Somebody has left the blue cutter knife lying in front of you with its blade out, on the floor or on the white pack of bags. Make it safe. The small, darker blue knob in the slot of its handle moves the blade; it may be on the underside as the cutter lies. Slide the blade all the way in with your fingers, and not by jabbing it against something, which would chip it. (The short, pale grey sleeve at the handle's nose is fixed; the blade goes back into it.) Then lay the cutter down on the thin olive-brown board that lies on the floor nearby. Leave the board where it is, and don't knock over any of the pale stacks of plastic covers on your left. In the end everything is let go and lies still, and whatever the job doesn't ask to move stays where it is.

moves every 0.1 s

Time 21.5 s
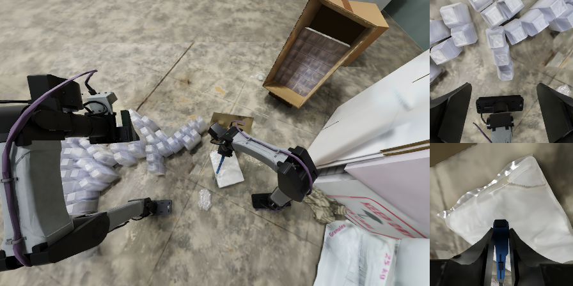C568 R520673303507598520595500468018 L424611298504590543599492507083

R494463508501490509490 L531497491502491492500
R494470507500489510490 L531498492501491492500
R494475505500488510490 L533499493501490491500
R494473506500486512490 L542500492500491490500
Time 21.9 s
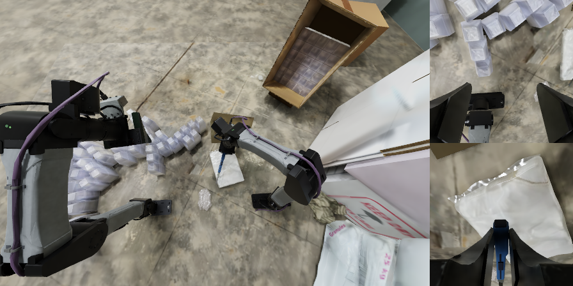C568 R520667304498598518597507477018 L435612296510590542598484512083

R493475507501489511490 L532498493501492492500
R492475507501488512490 L530498494502490492494
R490476507501487513490 L532498494502490491494
R490474509501486514490 L541499492501491490500
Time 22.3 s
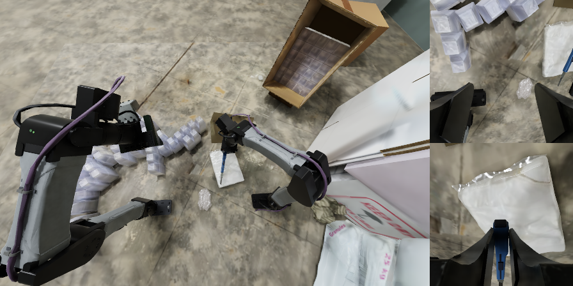C568 R520664304489598514598513487018 L447614293516590540596476516077

R490475510503489513490 L531497495502492492500
R488473510503489514490 L531498496502490491500
R487471511504487515490 L533498496502489490500
R487469512504486516490 L541499493502490489500
